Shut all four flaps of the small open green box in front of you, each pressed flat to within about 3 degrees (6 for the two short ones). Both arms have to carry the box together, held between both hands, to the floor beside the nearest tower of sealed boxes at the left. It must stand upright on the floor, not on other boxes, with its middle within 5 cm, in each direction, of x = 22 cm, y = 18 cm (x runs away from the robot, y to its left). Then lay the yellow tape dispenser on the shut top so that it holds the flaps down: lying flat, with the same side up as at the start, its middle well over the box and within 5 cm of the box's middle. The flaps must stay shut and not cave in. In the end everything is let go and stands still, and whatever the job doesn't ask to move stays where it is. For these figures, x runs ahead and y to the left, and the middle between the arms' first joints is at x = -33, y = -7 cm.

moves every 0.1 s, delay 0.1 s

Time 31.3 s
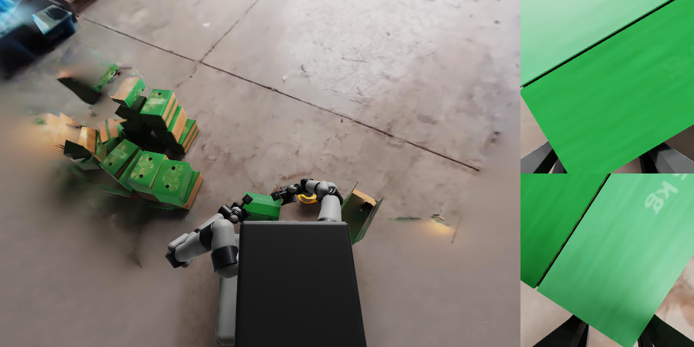C562 R528851388461591485463500593034e567736345 L477852373529590532575500434050e417771300

R490500497 L508497504
R489500497 L509496504e506510497
R487500496 L510496505e507511496
R486500496 L511496506
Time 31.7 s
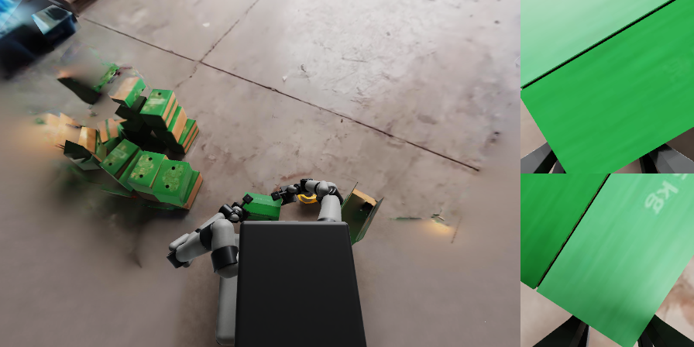C562 R528851388462591485463500593034e567736345 L477852373527591531576500434050e418772300

R485501495 L512496505
R485499495 L513494506502500497500
R485497495 L513492506502500497500
R484495495499499503500 L513490506502500497500
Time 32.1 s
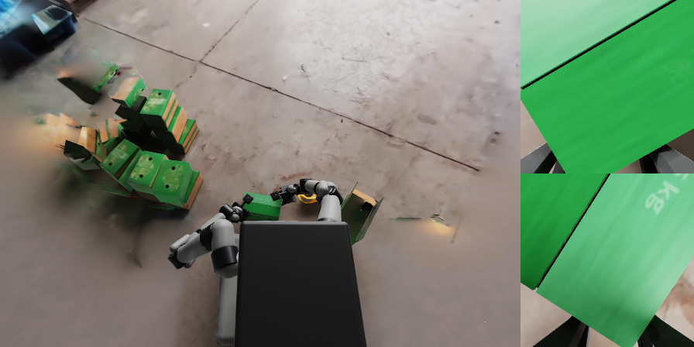C562 R528851388463592485464500593034e567736346 L477852373526592531576501435050e419773299

R483493495498499503500 L514488506503501497500
R483491495498499504500 L514486506503501497500
R483489497499499504500 L514483506503501496506e503505497
R484484499500499504500 L516479506503501495500e502504497
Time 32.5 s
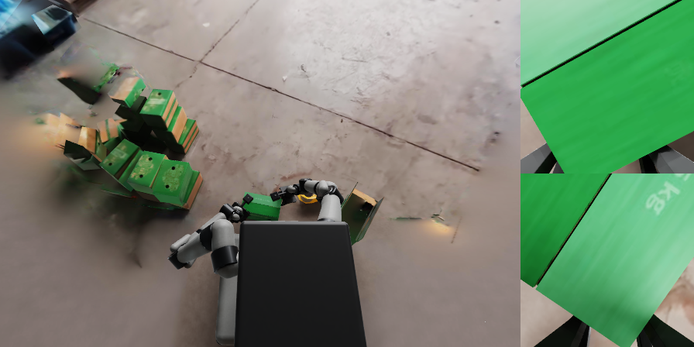C562 R527851386463591484463501593033e567734346 L476851372523592531576502435049e419773299

R485481500500500503500 L519475507503502494500
R484476503500501503506 L518469511503502494500
R481473506500501504500 L515465514504503494500
R474474511500502504500 L509467520504504494500
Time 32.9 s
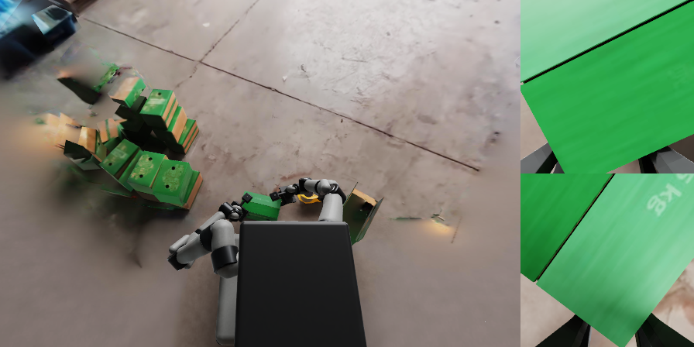C562 R527845385463591484464502593032e568730346 L474846373523592530576502435049e418772299

R470478513500503504500 L503472524503506494500
R463483518501504504500 L496480528503507495500
R459487519501505504500 L491487531503507495500
R457489521501505504500 L490489532504507496500
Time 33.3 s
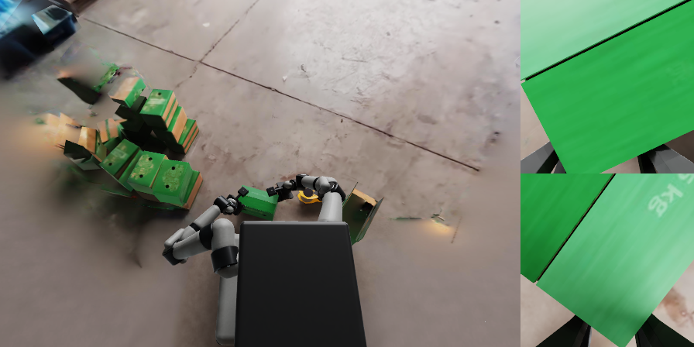C562 R522841390463592486468502595032e566728346 L469842380526592529572501431048e415766303

R458490521501505504500 L491489531503507496500
R460490520500506504500 L492491529503507496500
R460489521501506504500 L493490530503508496506
R460489520501506504500 L493489530503508496500
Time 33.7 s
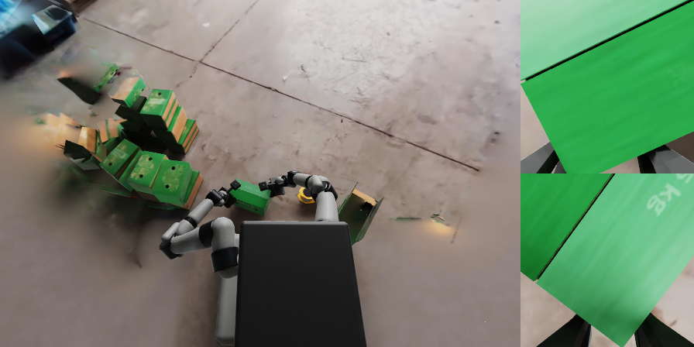C562 R510841397461592489477502597031e559731348 L457842392528592527567501426048e414761308

R460488521501505504500 L494489531502508495500
R462488522501506504500 L496490531502508495500
R463489522501506504500 L497490530503508496500
R463489521501506503500 L497490530503508496500
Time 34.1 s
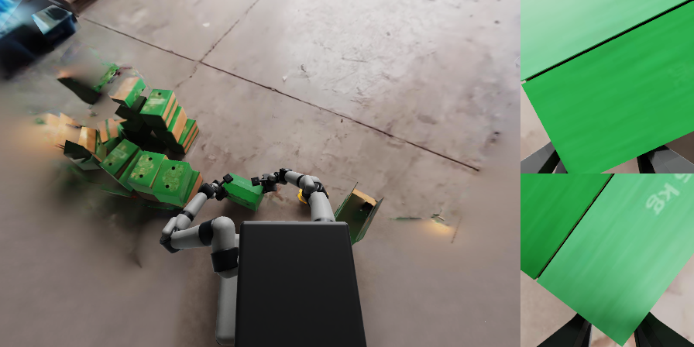C562 R500841403460591492484502599031e550735349 L447842402530592525561502421047e415758314

R463489522501506503500 L497491529502508495500
R462488521502505503506 L497491530502508495506
R462488521502506503500 L499491530502509496500
R465490518501505503500 L502492528502508496506
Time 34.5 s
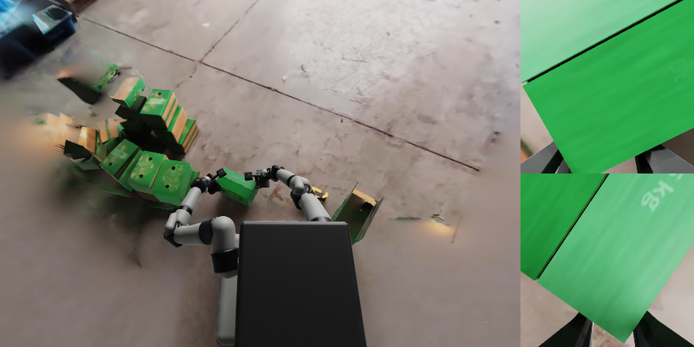C562 R492840410460591495491502600030e541738348 L438842410532592523556501417044e418758319

R468493515501504503500 L506493526502507495500
R472499508501502503506 L511500519501506495506
R475504504499501503500e518517510 L514504515501506496500
R483506506500501503500e522525506 L521506512502505495500
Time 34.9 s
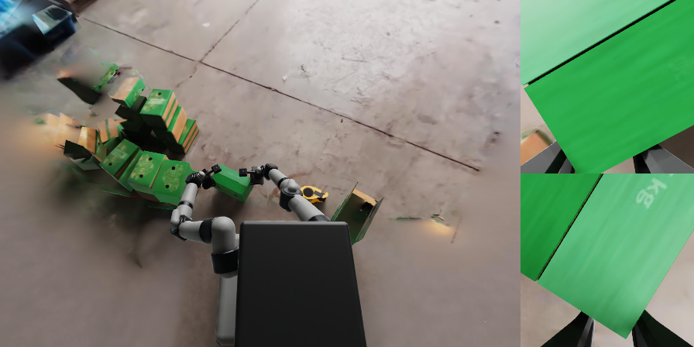C562 R485842414460592497496501600027e532743348 L430845416532592520552500415041e423759325

R489508504501501503500e514525500 L527504512503504495500
R491505502501500503500 L527502511503504495500
R489502501500499504506 L524501510502504495500
R488497502500499504500 L521499509502504495500
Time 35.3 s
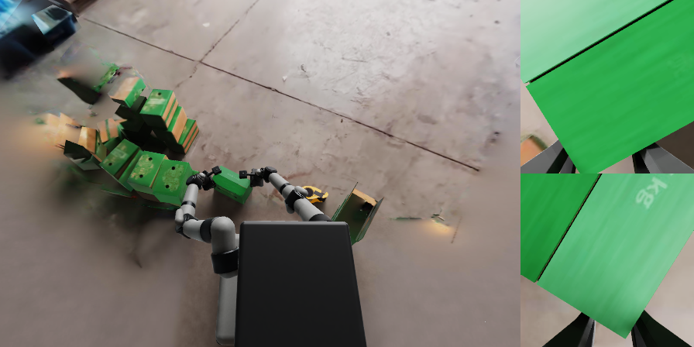C562 R486849415460592498497501600027e538751348 L431850416533592520552500414040e426761327

R488496502501499503500 L520497509502504495500
R489494502501499503514 L518496510502503496514
R490495502501500503506 L517497509502502497508
R491495502 L516496508502502497500
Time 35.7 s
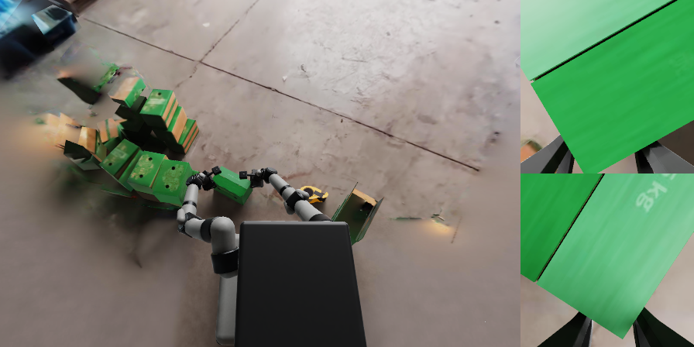C562 R485849415459591497496501600035e539754348 L431850418535592520551500414049e428762328

R494496503501500502507 L515497506502502497509
R495497503502500502508 L513498506502502497509
R497498502501500502505 L511498506502502497506
R498499500 L510499505501502498500
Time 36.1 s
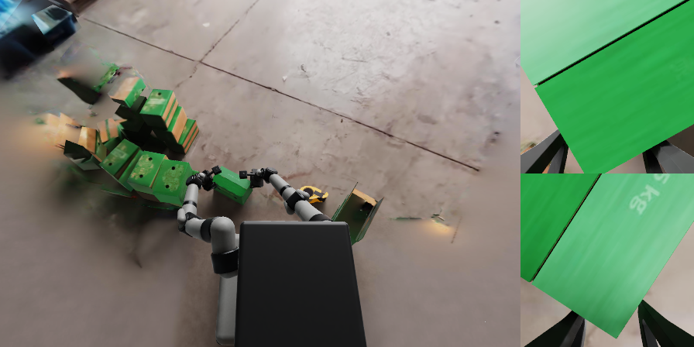C562 R485849415458591498496500600041e539754348 L431850418536591521550500414057e428762329

R498499500 L510499504
R498499500 L510498504
R498499500 L510498504
R498499500 L510498504
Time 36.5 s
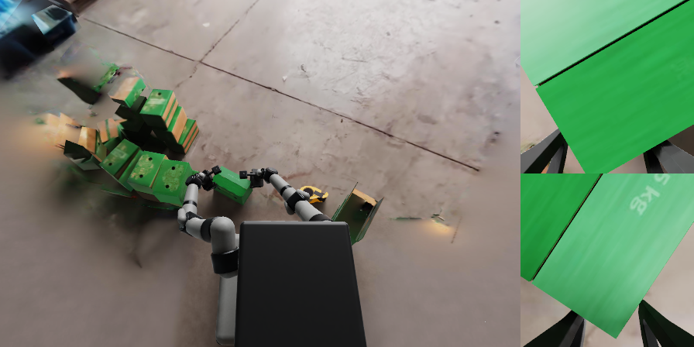C562 R485849415458591498496500600042e539755348 L431850418536591520550500413058e429762329

R498499499 L510498504
R498499500 L510499504
R498499500 L510499503
R498499500 L510498503
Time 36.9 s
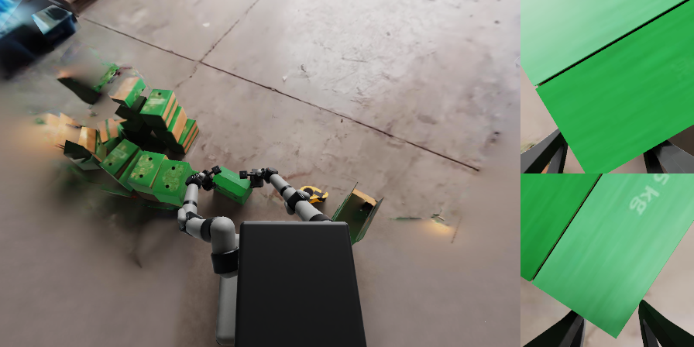C562 R485849415457590498496500600042e539755348 L431850418536591520550500413058e429762329

L510498504
R498499499 L510499504
R498499499 L510498504
R498499500 L510498503
R498499500 L510498504
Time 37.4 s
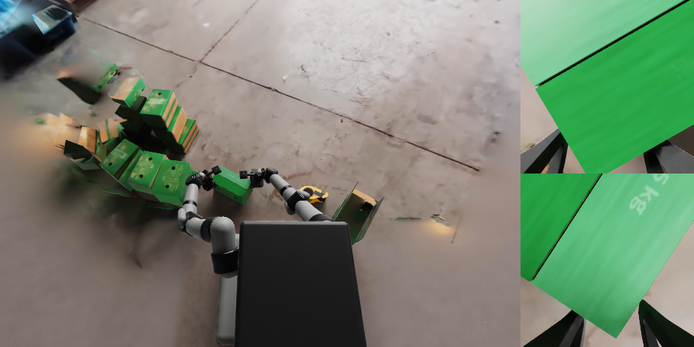C562 R485849415457590498496500600042e539755348 L431850418536591520550500413058e429762329

R501500500500500500514 L503500501501501498505
R503500501500500500514 L497501499501501498505
R506499501499501500524 L497500498501501499513
R510500500499501499517 L497498498500500500511
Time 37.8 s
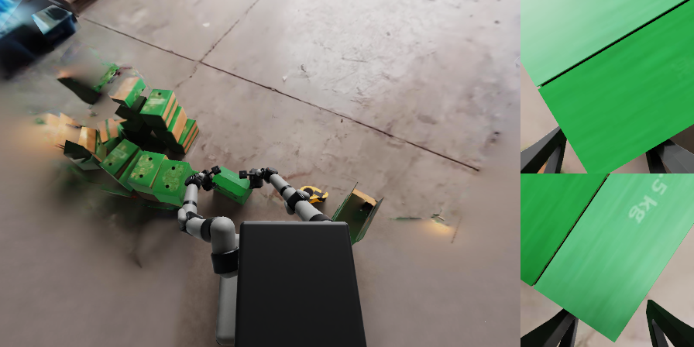C562 R483848415455589498495500600062e539753348 L431850419538590521548500412066e428762329

R514490500499501498509 L495483498500500500506
R518478503500502497500 L494469498
R521465511502503496500 L492461498
R520458515503503496500 L489458498
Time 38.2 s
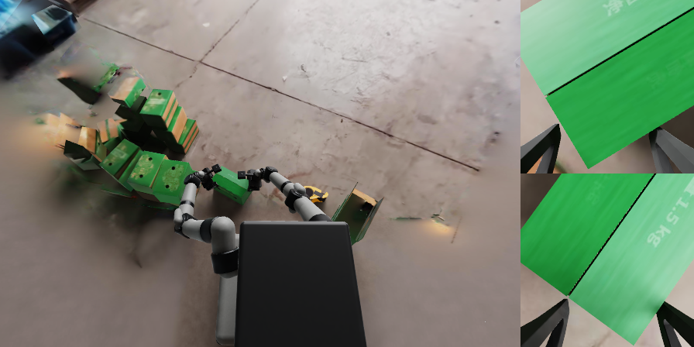C562 R481840412453588495493502600071e538745349 L433841419540589522548500412071e424759326

R518473513502503496500 L489473499
R524494513502504496500 L490493497
R523506508500504496500 L494503495
R519507505499503496500 L495505493497499501500
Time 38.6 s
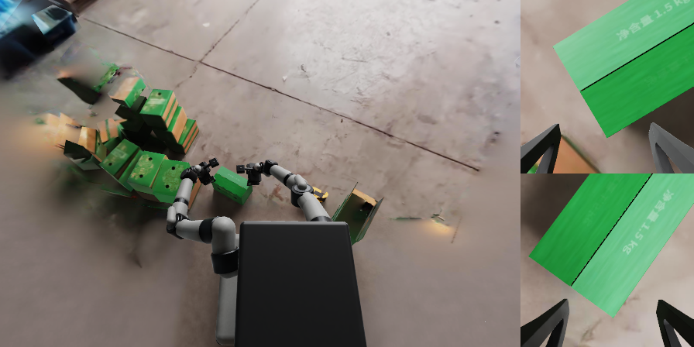C562 R482831414453588497493499600071e541738350 L431832421539589524547503412071e420754325

R516505506500503497500 L494505494497499501500
R516504506500503497500e507502501 L494503495
R511503504500502498500 L495502497
R508502503 L497501498
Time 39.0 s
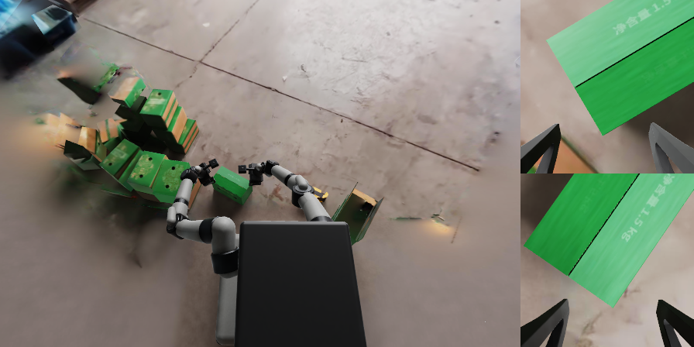C562 R485833415455589498495500600071e542738350 L431833419539589522548501412071e420754325

R503501501 L498500499
L498500499
R502500501
R502500501
hold
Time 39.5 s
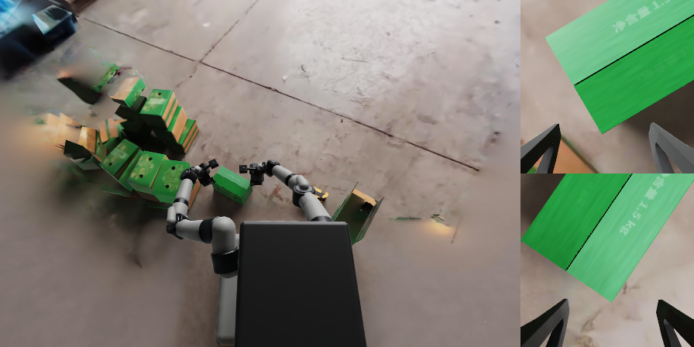C562 R486833416456590498496500600071e543739350 L431833419539590522548501412071e420754324

hold
hold
hold
R518488497500501495515 L501481492502497498500
R538477495500502491515 L503461485503495497500
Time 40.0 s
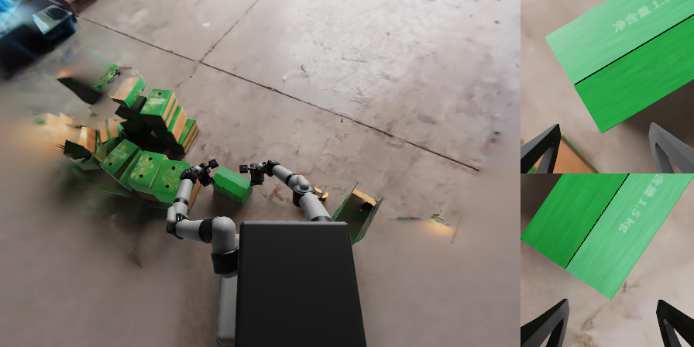C562 R487833413457590496495502600078e546736350 L431831417540589522550499413071e417752322

R548480503502503490512 L500460483504495498500
R549490507502503490505 L497471484503495498500
R542498500501502490500 L499479483503495497500
R536502494500501491500 L502482480502495497500
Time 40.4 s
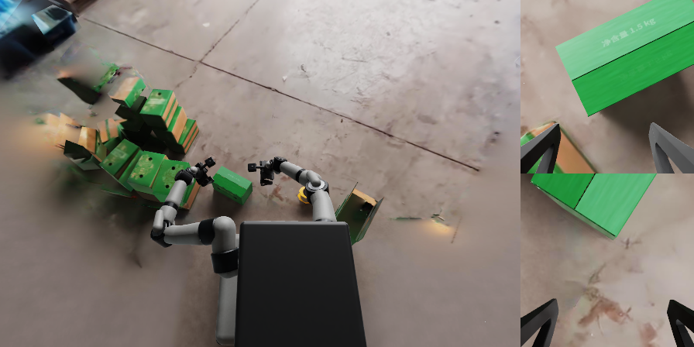C562 R505828413471596498498502600089e556729350 L431817411542586530556501417071e409742313

R536501496500501492500 L503482478502496498500
R539499500501502492500 L501479481503496498500
R540501499501502491500 L501480481504495498500
R538503497501502491500 L503481480504495498500
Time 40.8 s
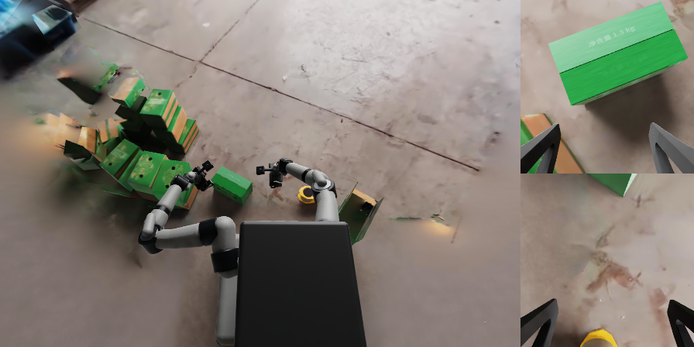C562 R517829411480598498500502600089e561726349 L432810404543583534561501421071e404732306

R537502497501502492500 L503482479503496498500
R538502498500502492500 L502484480503496497500
R539503498500502492500 L502484482503496497500
R538504497501501491500 L503483483503496498500
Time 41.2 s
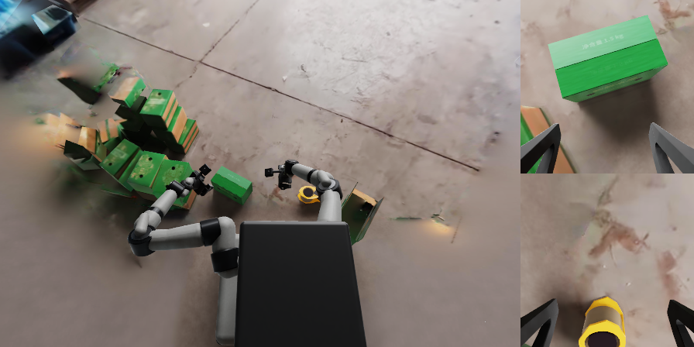C562 R532830409491600498503502600089e565724348 L433804395545580540566501425071e404716301

R539504496501501491500 L504483487504496498500
R538504498501501491500 L504483490505496497500
R538504499501502491500 L504486490504495497500
R538505498501501491500 L504489493504495497500
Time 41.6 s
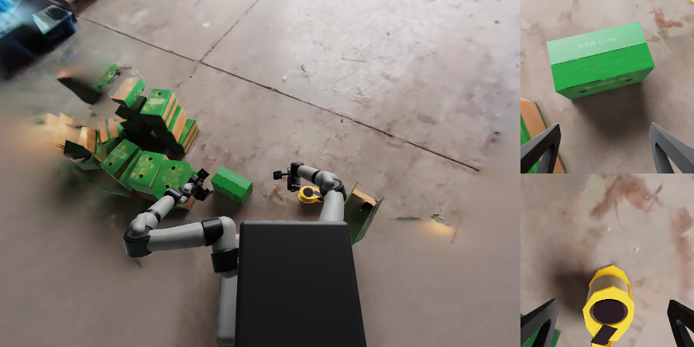C562 R547833406504600497505503600089e568723346 L434799387545576546572500430071e406705298

R540506499501501490500 L504490497505496496500
R542506499501502490500 L503492498504496496500
R539510499501502491500 L503494499503497498500
R537515498500501492500 L504495503
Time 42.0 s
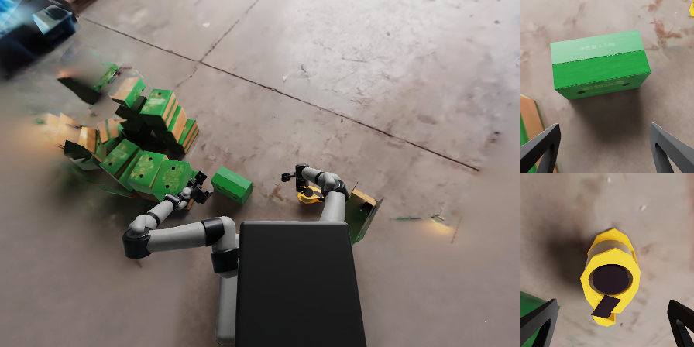C562 R562835406516599498507501600089e569724346 L434797385545573552575500434071e407701296

R534517496500501492500 L504496503
R521512497500501495500 L504497503
R514511499500500496500 L504497503
R516511501501500496500 L504497503
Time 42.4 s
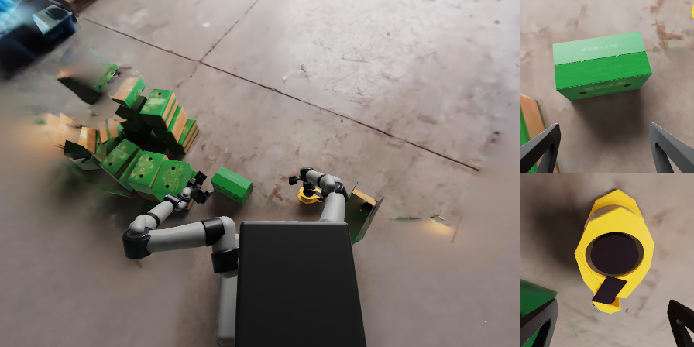C562 R572840404524597496510501600089e570728346 L434797386545573552576500435071e408701296

R514511499501500497500 L504497502
R510510498500500497500 L502498501
R509507500500499497500e493506501
R507506501
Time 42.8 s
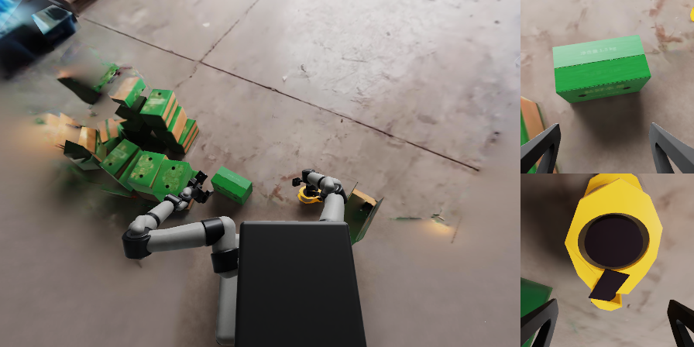C562 R578844404529596496510501599089e569731346 L435796386545572553576500435071e408701296

R503505501501500499500
R502503502
R502504501
R504503502501500499500
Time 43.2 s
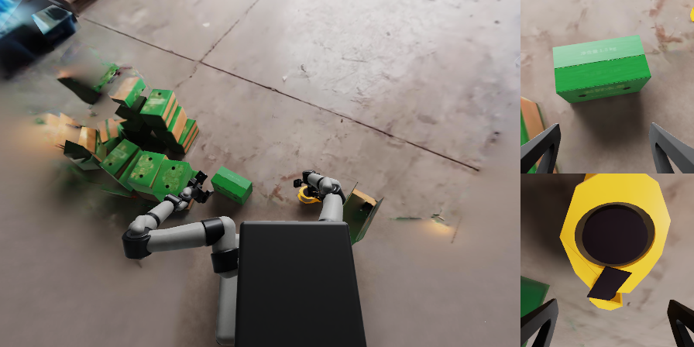C562 R579845403529596496510501599089e568732346 L435796386545572553576500435071e408701296

R504503502
R502503502501499499500
R501501502
R500500502
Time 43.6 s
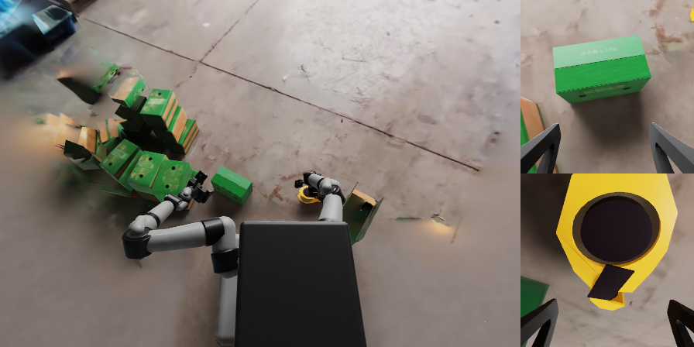C562 R581847403530595496511501599089e568733346 L435796386545572553576500435071e408701296

R500500503
R500500503
R500500502
R500499502
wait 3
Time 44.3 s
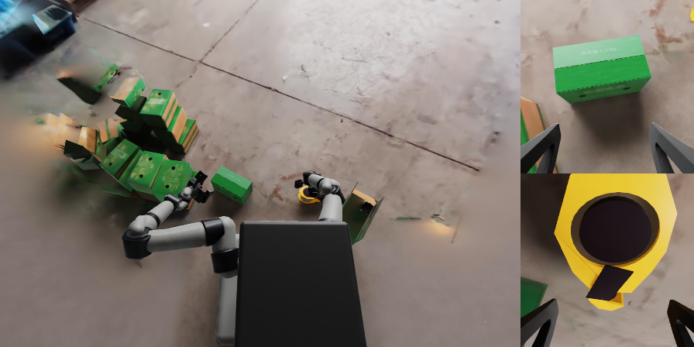C562 R581847403530595497510500599089e568735346 L435796386545572553576500435071e408701296

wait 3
R500510500500504503500
R499519501500507506500
R498523498500506504500
R495521496
R494517498
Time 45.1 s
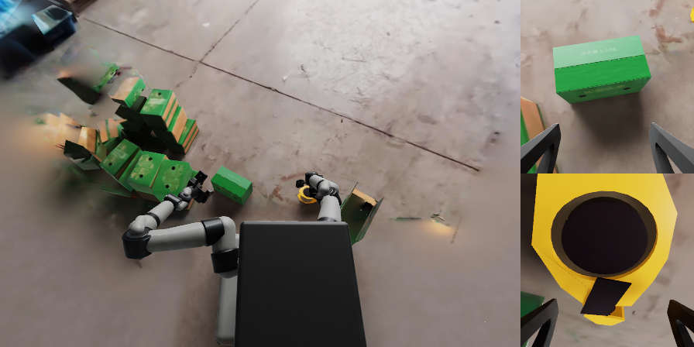C562 R582854404527596496517500599089e566740346 L435796386545572553576500435071e408701296

R496509499
R498507499
R498507501
R497508500
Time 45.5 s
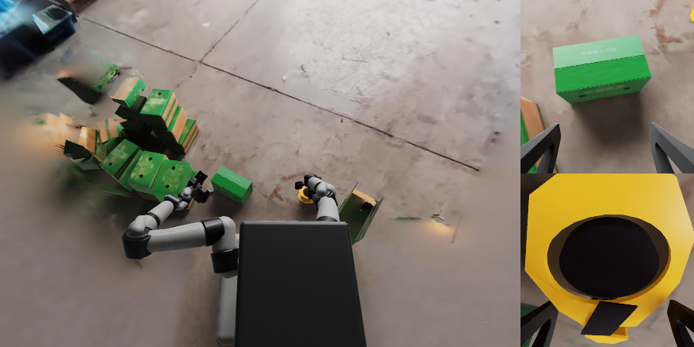C562 R582857404527596496516499599089e563743346 L435796386545572553576500435071e408701296

R496508499
R497507499
R498506499
R498507499
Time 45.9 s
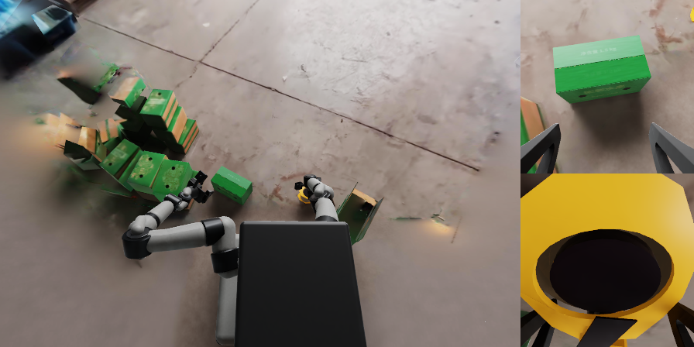C562 R581859404527596496516499599089e561746346 L435796386545572553576500435071e408701296

R497505499
R497503498499500501460
R498501499499500501460
R498501499499500501460
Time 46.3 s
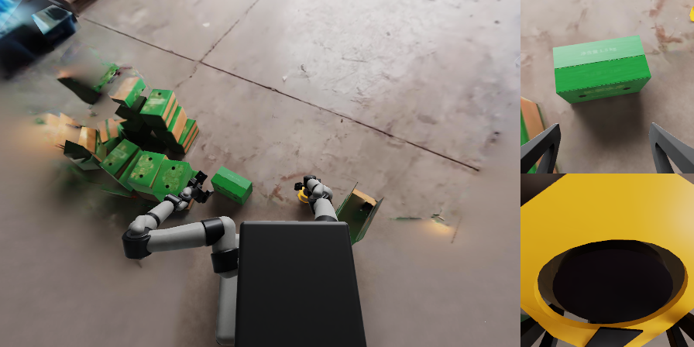C562 R581860404526596496516500599079e560747345 L435796386545572553576500435071e408701296

R498500499500501501460
R498500500500501501460
R498500500
hold
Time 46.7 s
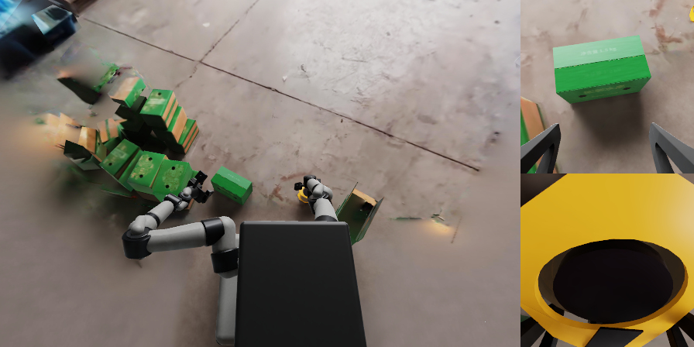C562 R581860404526597496516500599079e560747346 L435796386545572553576500435071e408701296

hold
hold
R500486500
R500472499
R501462502501496499490
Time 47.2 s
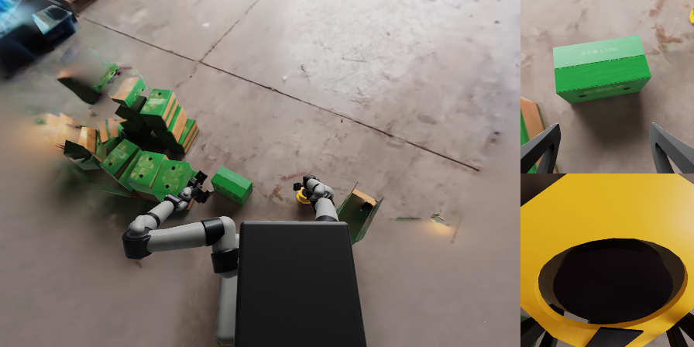C562 R577859402523597494515502599079e563744346 L435796386545572553576500435071e408701296

R509456508502494497490
R499457508502489497490
R482460507501485499490
R468463506501484500490
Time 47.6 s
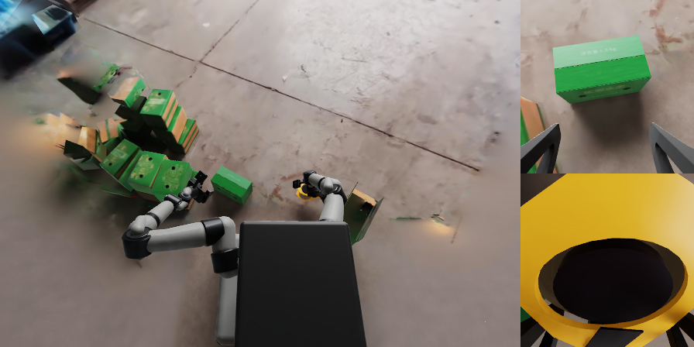C562 R576844403525597498503501600079e569730345 L435796386545572553576500435071e408701296

R460464508501484499490
R464471507501486499490
R466478506501488499490
R470482504500489498490
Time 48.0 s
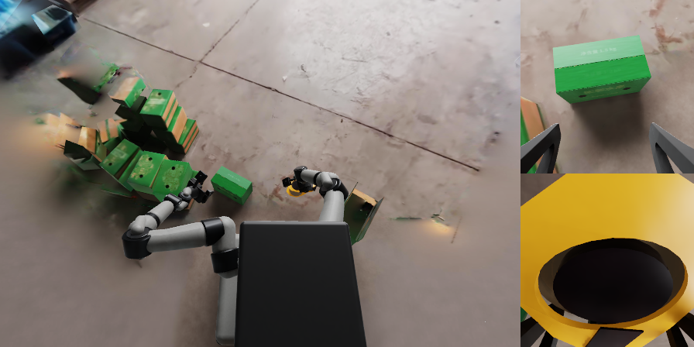C562 R558831406524597504482500598079e566719346 L435796386545572553576500435071e408701296

R470484504500490498490
R467485505501489499490
R466486504501489499490
R480491502500493499490
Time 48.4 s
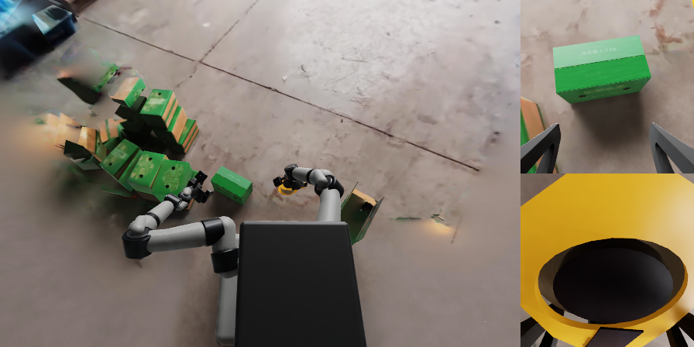C562 R545826407524597508468500595079e561715346 L435796386545572553576500435071e408701296

R479493503500492499490
R472493504500490499490
R467491505501488499490
R463493505501487500490
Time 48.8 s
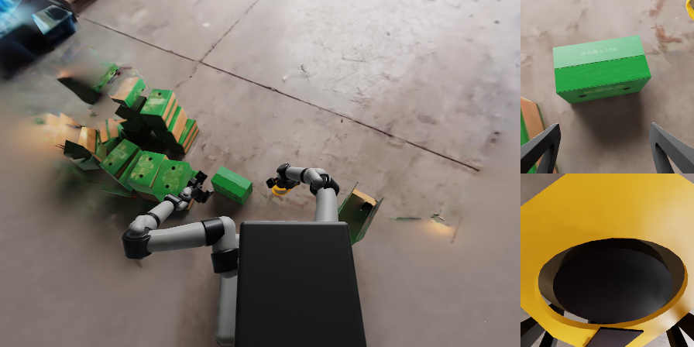C562 R534824407523597510456501590079e556714347 L435796386545572553576500435071e408701296

R465495507501487499490
R468496507501488499490
R465498505501489500490
R464500504500489500490
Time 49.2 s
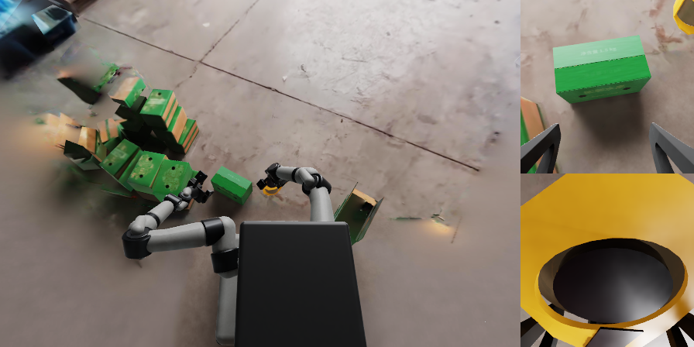C562 R521823410521597515441501581079e549715348 L435796386545572553576500435071e408701296

R462499504500488500490
R462499503500488500490
R462499504501488500490
R462500504501488500490
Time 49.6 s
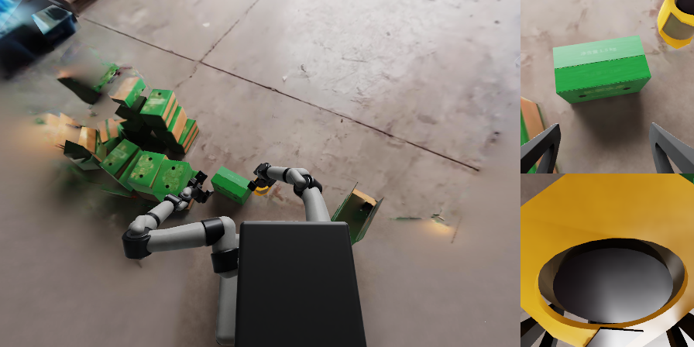C562 R506823411518597518429500570079e542718348 L435796386545572553576500435071e408701296

R477500502500493499490
R476499501500493499490
R471499504500490500490
R463498505501489500490
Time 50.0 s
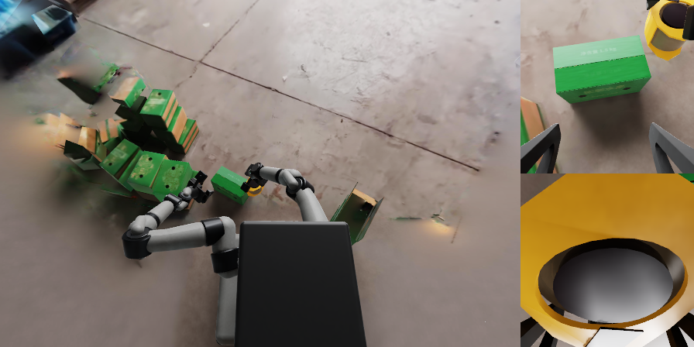C562 R497823412516597519421501562079e535721347 L435796386545572553576500435071e408701296

R460500501500487500490
R459501500500486500490
R467500501500489500490
R466500501500487500490
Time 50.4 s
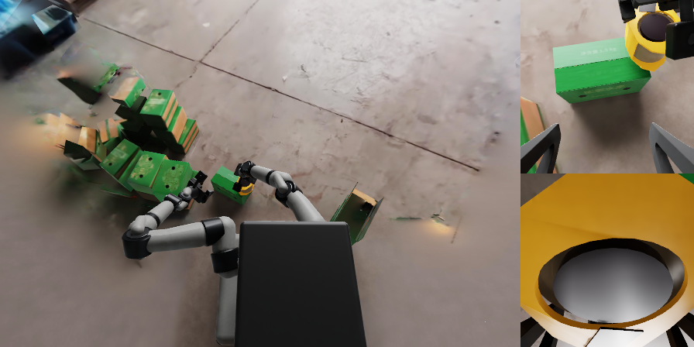C562 R482823414512597523412500547079e525726345 L435796386545572553576500435071e408701296

R466501502500485500490
R474500500500490500490
R474503494499489501490
R475502499499485501490
